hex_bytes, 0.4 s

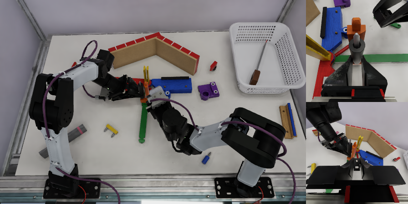R -22 795 482, -39 3 92, 90 -21 39, 20. L -84 857 530, 65 76 -5, -9 1 -100, 20. Camera 929, -3 87 50, 100 3 0

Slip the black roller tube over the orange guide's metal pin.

800800800800800800FFF80480C7FF800800800FFF
